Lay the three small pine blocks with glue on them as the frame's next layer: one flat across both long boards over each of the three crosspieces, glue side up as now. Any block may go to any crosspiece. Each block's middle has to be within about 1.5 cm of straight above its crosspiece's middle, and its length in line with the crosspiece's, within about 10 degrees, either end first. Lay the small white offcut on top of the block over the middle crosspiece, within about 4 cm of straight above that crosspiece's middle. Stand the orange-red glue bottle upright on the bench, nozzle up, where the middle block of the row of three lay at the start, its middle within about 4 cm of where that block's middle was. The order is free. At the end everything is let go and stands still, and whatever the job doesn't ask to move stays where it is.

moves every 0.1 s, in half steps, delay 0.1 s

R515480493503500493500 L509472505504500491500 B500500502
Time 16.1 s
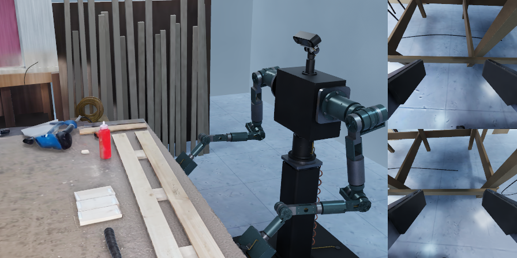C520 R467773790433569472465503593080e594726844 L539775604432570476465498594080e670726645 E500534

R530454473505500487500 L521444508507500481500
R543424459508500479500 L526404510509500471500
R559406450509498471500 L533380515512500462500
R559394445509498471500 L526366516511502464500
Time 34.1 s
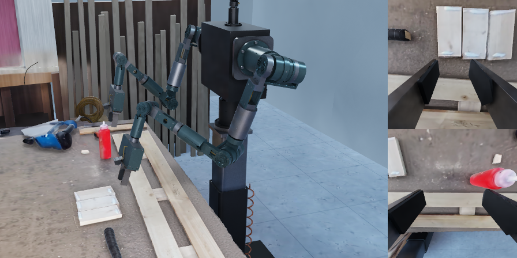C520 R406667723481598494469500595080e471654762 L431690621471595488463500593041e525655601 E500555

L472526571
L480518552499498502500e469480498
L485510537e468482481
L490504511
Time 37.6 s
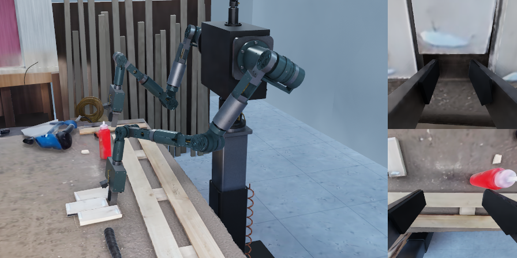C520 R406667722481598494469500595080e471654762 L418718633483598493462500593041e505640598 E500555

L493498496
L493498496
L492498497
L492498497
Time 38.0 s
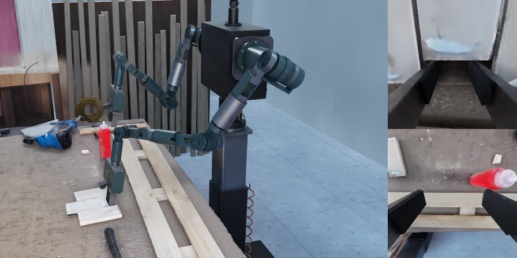C520 R406667722481598494469500595080e471654762 L417719631484598493462500592041e504639597 E500555

L492498497
L492498497
L492498497
L492500497e489488494
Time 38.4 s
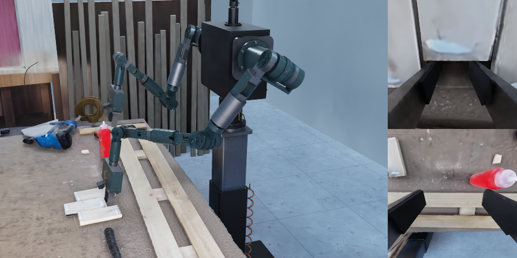C520 R406667722481598494469500595080e471654762 L415718631484598493462500592041e503638598 E500555

L492500497e489488494
L492496497
L493498496
L491498497
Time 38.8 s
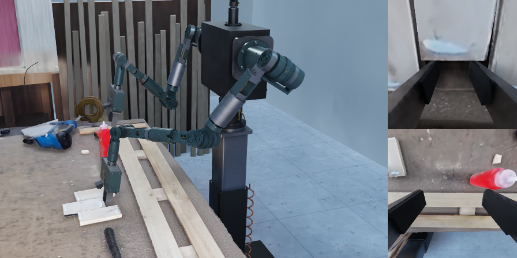C520 R406667722481598494469500595080e471654762 L414718631484598493462500593041e501636597 E500555

L492498497
hold
hold
hold
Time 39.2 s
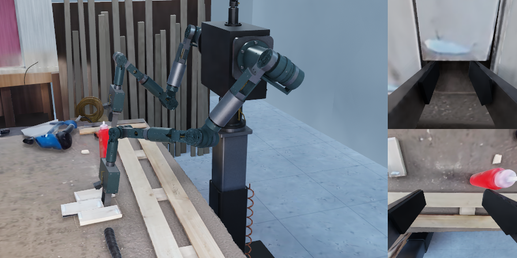C520 R406667722481598494469500595080e471654762 L413718630484598493462500592041e501636597 E500555

hold
L506472502
L509442503
L525446462508500509540
L540456423515500520540
L546486412515498520517
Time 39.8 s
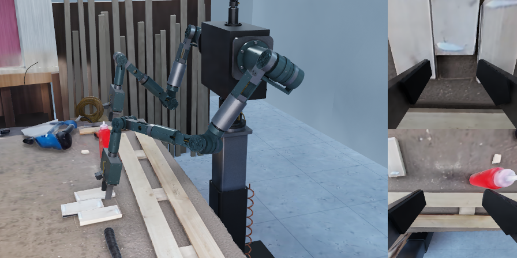C520 R406667723481598494469500595080e471654762 L415706627478597498463494593072e506640589 E500555

L541508419511500516500
L527524444508500509500
L515534473
L507520492e518512504
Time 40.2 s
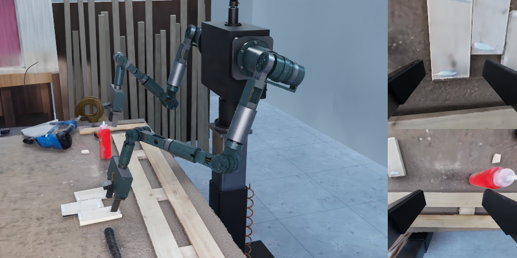C520 R406667723481598494469500595080e471654762 L422709612468595505464483592080e522648572 E500555

L503504499e510508508
hold
hold
hold
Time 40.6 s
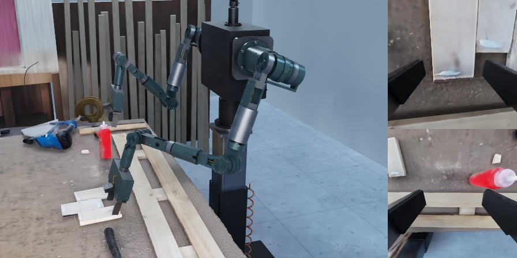C520 R406667723481598494469500595080e471654762 L423710611469595505464483592080e524650573 E500555

L500508500499500502500
L500518500
L502524501
L499524502
Re489498513 L497514509500496500500
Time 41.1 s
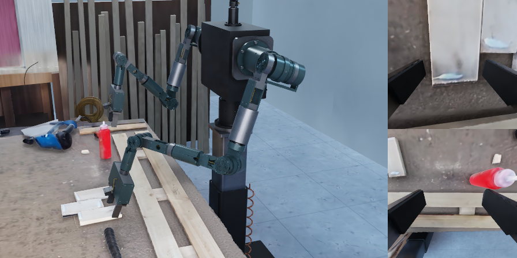C520 R406667723481598494469500595080e471654762 L423714611468595505464483592080e524650574 E500555

Re489498515 L494504517
L495502515496496499500
L497502509493494496500
L497504508489496494500
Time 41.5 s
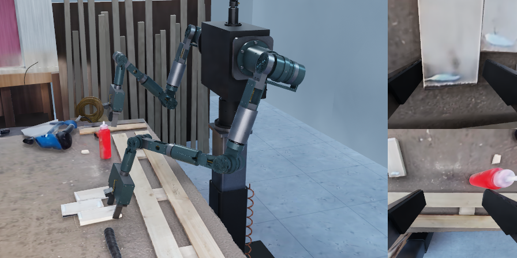C520 R406667723481598494469500595080e470654763 L422716614469595502461485591080e523650577 E500555

L496504505485496493500
L496504505485496493500
Re488498517 L497504503485498495500
Re485498518 L499504502491500497483
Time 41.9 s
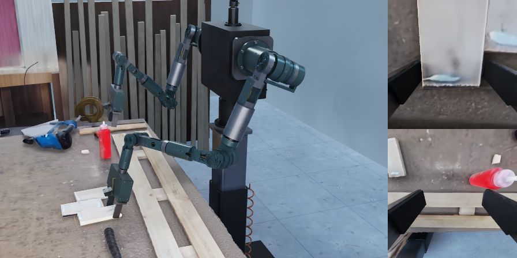C520 R406667723481598494469500595080e470654764 L422718614474596491458497591080e518649582 E500555

R497498503 L497500501498500499483e499502515
L498498499500500500489e503504511
L501500503500500500489
L501476503500500500489
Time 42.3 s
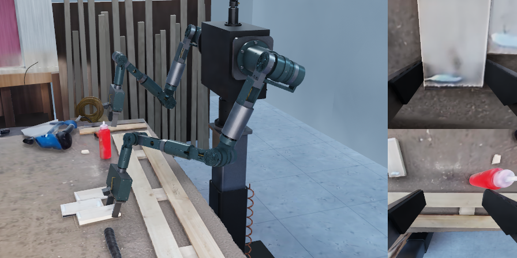C520 R406667723481598494469500595080e469654766 L421718614474596488458500591075e516648585 E500555

L500454500
Re489498515 L508430507
Re488498517 L520410515
R499512477500498500500 L556442542500504500490
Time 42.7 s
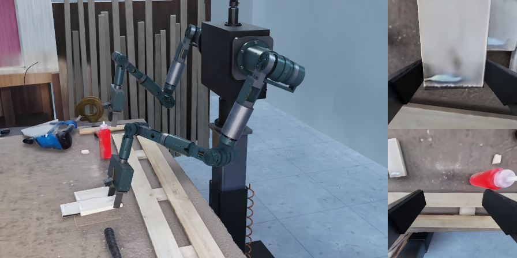C520 R406666723481598494469500595080e468654766 L424706616475596488458500591075e517649585 E500555

R503524446496498499500 L590478566502508501490
R504540417494496498500 L607498573502508501490e571550534
R503552394492496498500 L607504573500508500490e577550546
R506556384490496497500 L610508576501508498490
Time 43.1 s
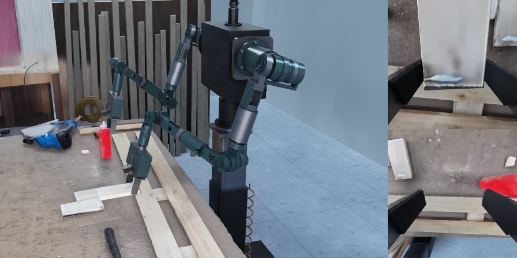C520 R406673710481598491468503595080e470653762 L442700629474596489463501593075e526655588 E500555

R506556384490494497500 L608506575503508499490
R506556384492496498500e496484467 L603504571502508501490e581534554
R504554384492496498500e487478468 L600504566500506500490e590530567
R503554387492496498500 L584518559501506496490
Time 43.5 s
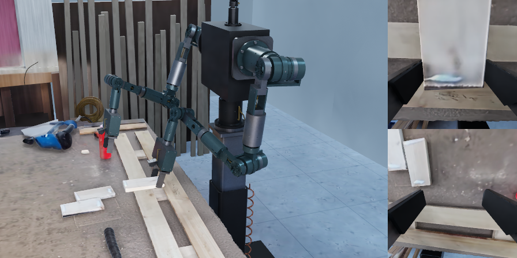C520 R406686685482597484465509593080e473650752 L464701644473596490468501595075e541662597 E500555

R506556386492496498500 L564530544
R505554401492496498500 L535536522e562510535
R504554417493498496500e470472482 L513538506e559508538
R503556446e466480500 L508522502
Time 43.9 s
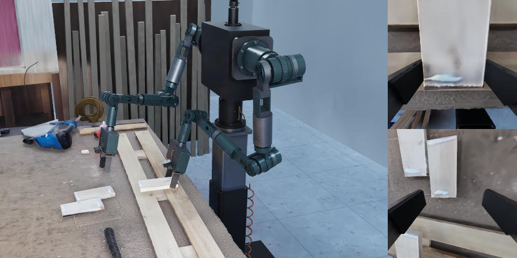C520 R407698661484596477461516591080e472645742 L475708652473596491471500596075e554665604 E500555

R497560478 L503504499
R500554494 Le522500522
R501544503 Le528500530
R499524504e484500518
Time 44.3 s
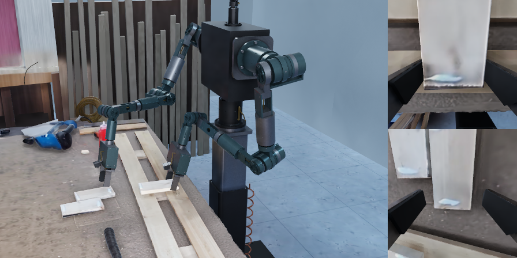C520 R407709655485596476461516591080e469642741 L476709652474596491471501596075e558666608 E500555

R499508504e484500518
R494502506
R498502506
R498502506
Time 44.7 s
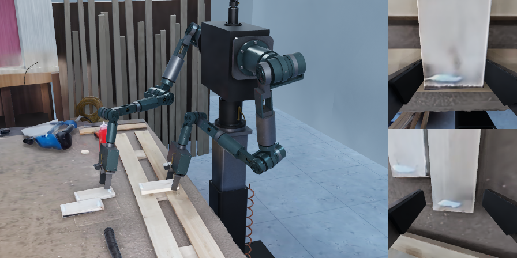C520 R407711654485596476460516590080e467642742 L476709652474596491470500595075e559666609 E500555

R498502506
R499502504
hold
hold
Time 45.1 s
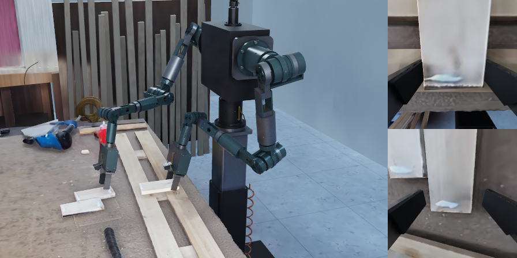C520 R407711655485596476461516591080e467642742 L476709652474596491470500595075e560666610 E500555

hold
R501504496500498500500 L500506500
R502508492 L502514501
R503516497 L503514499
R503522497e486498510 L501510498e520500515
R505516491e483492507 L501508498e521498520
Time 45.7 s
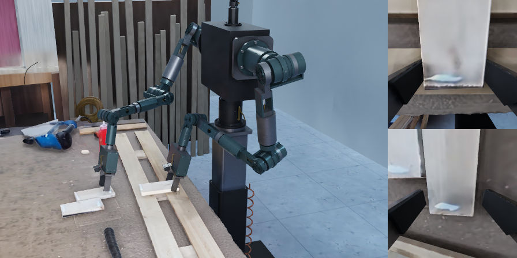C520 R407714654485596476461517591080e467641742 L476711652473596491471500596075e560666610 E500555

R504504489499502502500 L504506501
R504500487503504503500 L500502500500502500514
R505502491508504502500 L500500500500502500506
R502502492511504504500
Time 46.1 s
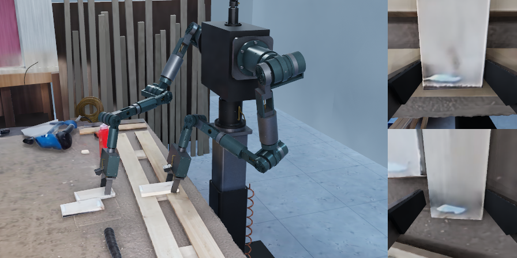C520 R408716652484596478463514592080e465639740 L476712653473596492471500596080e563666612 E500555

R502506494515504505500e482462471 Le513498513
R504504493516502508500e481456468 L498498499e510498516
R498504499516500508500 L497496501
R499502497510500503483 L492492498
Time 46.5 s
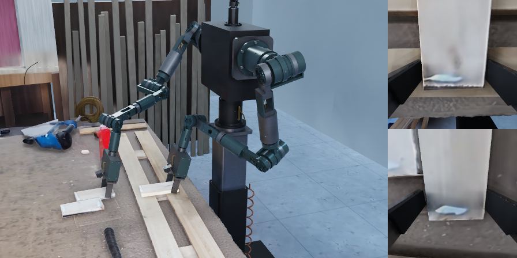C520 R409717651479597490465502594080e463632734 L476712652474596492471500596081e563665613 E500555

R499498497502500501483 L490490497
R501498498500500500490 L490488497
R500500500500500500490 L490486497
R500476500500500500490 L490486497
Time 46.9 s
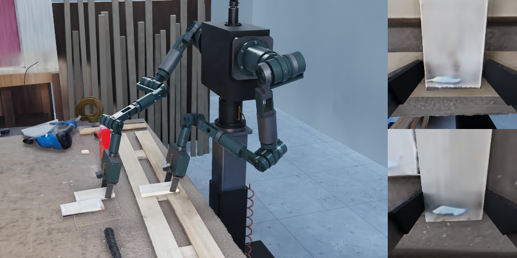C520 R409718651478597493465499593074e462629732 L474710652474596492471500596081e562665614 E500555

R502454501 L489486496
R504428514e477516539 L489486496
R507412530e469522555 L489486496
R516444575 L487486496
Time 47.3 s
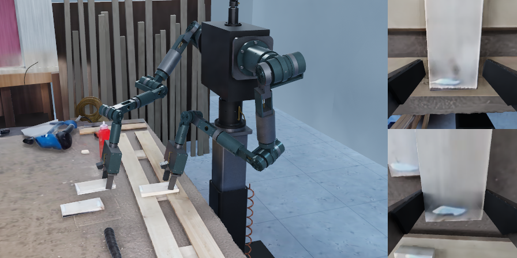C520 R410705653479597493465499594074e460633738 L472708651474596492471500596081e560665614 E500555

R531480611 L487484496
R537504630500502500490 L473472491
R535504628 L460460487
R535506628502504501490 L425466473502496507500e440490484
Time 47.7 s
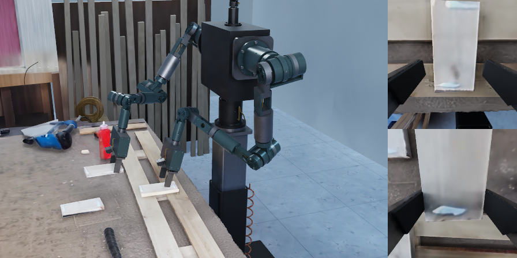C520 R416699675478597492465500594074e459645760 L468703649474596491471501596081e555664615 E500555

R537506628 L395480461505494510500e429488468
R539506629 L386488451504494512500
R537504628500502500490 L382494450504492512500
R537506628e539512625 L384498451505492510500e425476454
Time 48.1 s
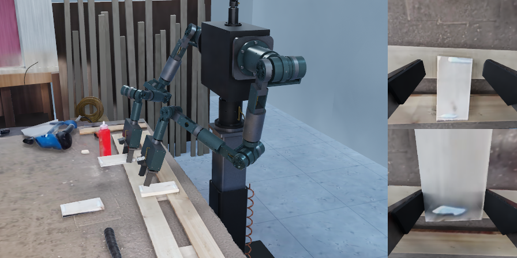C520 R425700702478597493466499594074e463651787 L446699641467594494467495594081e541661610 E500555

R537504628502504501490e540500627 L384496451504492512500e422472442
R541504630 L383494446503494511500
R539506631 L386498451505494510500
R537504628502502501490 L396502457505494510500e439464461
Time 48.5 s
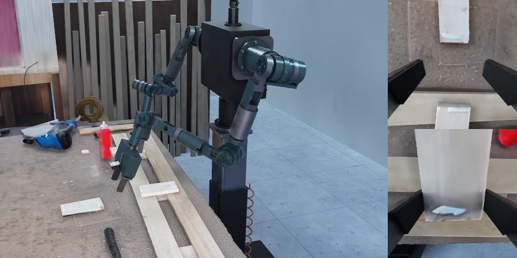C520 R434700729478597493469500595074e466646814 L421699631460592496462488592081e525655601 E500555

R527502633e345238630 L411508462503494509500e446462455
R519512622504502501490e412296583 L438526469500496506500
R513524607504504501490e475374559 L464548482
R509532558 L485548493
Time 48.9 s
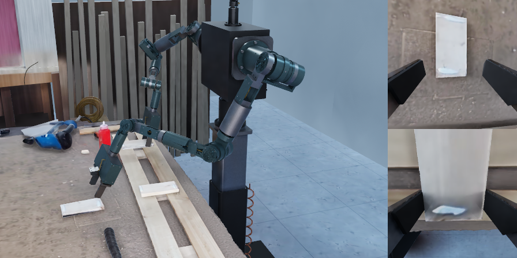C520 R441703752477597493470500595074e448611838 L404703625455589497461483590081e515649595 E500555

R503536518 L498540499e497496478
R503522503 L501522503e497496478
R504506501 L501504496
hold
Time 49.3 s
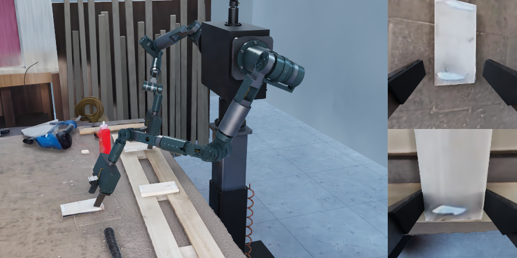C520 R442708757477597494471499596074e448607841 L403710625456590497460483590081e513647592 E500555

L501500504
L501502504
hold
hold
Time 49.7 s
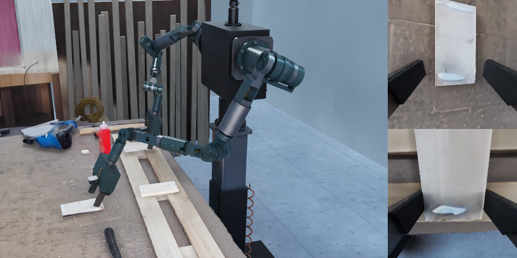C520 R442708757477597494471499596074e448607841 L403710625455589497460483590081e513647592 E500555

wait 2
R504506495 L499508504
R508516488 L496516507
R507516492 L498522506
R503514499 L499524504e493494483
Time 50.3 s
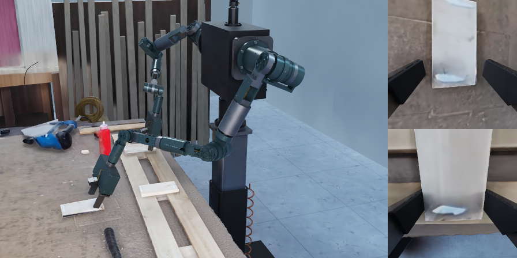C520 R443710755477597493471500596074e448609839 L402712625455589497461483590081e513647593 E500555

R500510500e489494490 L497514510e488488486
R502506501e485490489 L492502512499498502500
R500502500501498503514 L494502513496496501500
R500500500502500501507 L497502510492496498500
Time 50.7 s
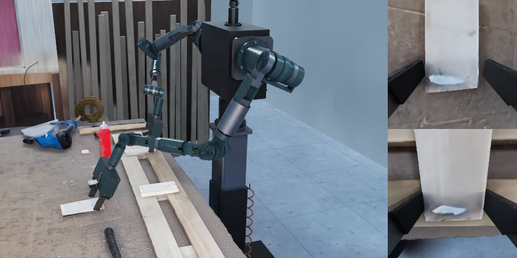C520 R443712755477597494471499596076e447608838 L402715627455589496459484590081e511645593 E500555

L498502508489496494500
L496504507485496493500e465470524
R494494498e489484496 L496504505485498493500e464468526
R490488497e485478495 L497504501484498493500
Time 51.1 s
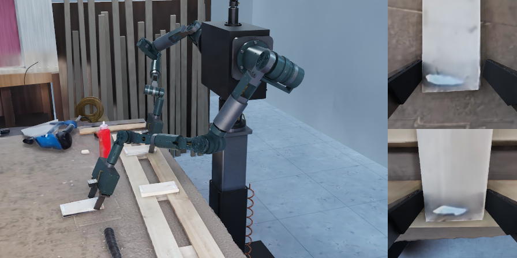C520 R443712755477597494471499596081e446608837 L401717629459590487456494590081e506641598 E500555

R485480495 L499502502491498495483
R483478494 L497498503498500499483
R479476493 L498500499500500500489
R479474493 L500500500500500500489
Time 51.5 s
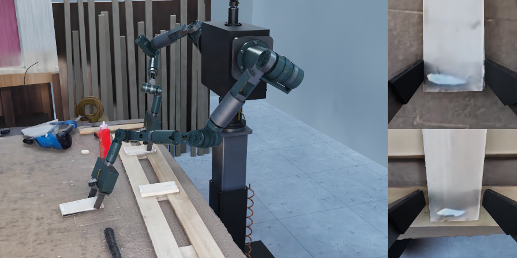C520 R440708754477597494471499596081e443605836 L401717629462591481456500590076e503638602 E500555

R471464493e485466499 L500474500500500500489
R463454492e484458499 L500450500
R437438500491492520500 L512426489
R421426510484486537500 L529410476
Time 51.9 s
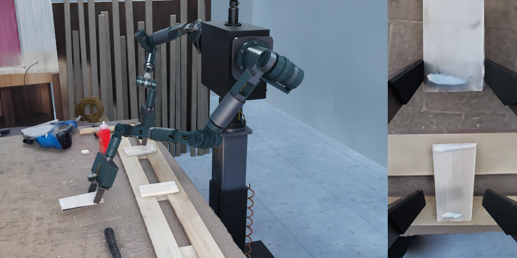C520 R433699752474596492470500595081e441597837 L402709629462591481456500590076e504639599 E500555

R424428521484486541500 L565446450499504502490
R422434525484484543500 L596484426499506502490
R431440524488484538500 L609502417500504500490
R443450521490488532500e487408481 L609508417500504500490e614546434
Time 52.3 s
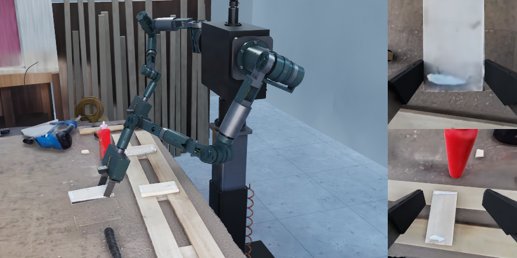C520 R416685756448582476460502592081e442575842 L417699618461590482458500591076e516647585 E500555

R458462514492490525500 L609508416501506498490e622538443
R475476513495496515500 L613506419
R487488508499496508500e499486496 L609504418500504500490
R497496501e501496503 L611506417
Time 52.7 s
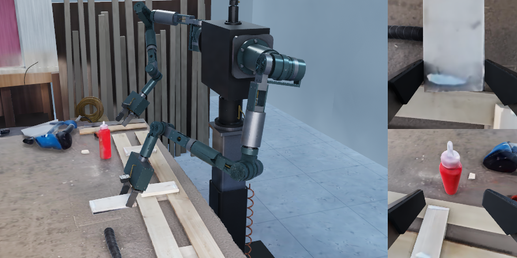C520 R408678758438571467453499588081e439562838 L440699600460590484461499592076e540655570 E500555

L611506417498504499490
L611508417499506497490e629480435
Re497502501 L611506417499506497490e509272255
Re494502500 L609508418
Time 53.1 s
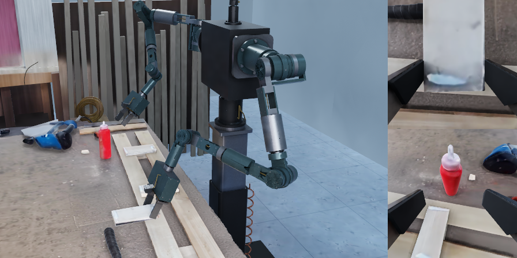C520 R408678757438571467452500588081e438561837 L462700585459590487465497594075e563648551 E500555

L594506401491502495490e493278344
L581504415491504495490
R500508500 L549498466
R502512501 L573498446
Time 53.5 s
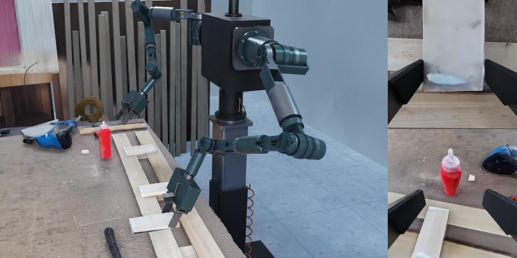C520 R408676758438571467453499588081e437559836 L480701570460590486467500595076e565607520 E500555

R499514502 L593498434502504501490
R502512501 L612502415
R500514500 L594514430497504497490
R500516500 L575526445497504497490
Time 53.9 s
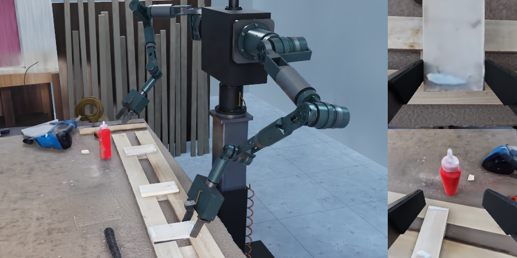C520 R409676758438571467453499588081e436558834 L498701556459590488469499595076e573587514 E500555

R500514500 L542536468
R500510500 L517540487e530532512
R500506500 L504524499e528528511
Re494500492 L503506499
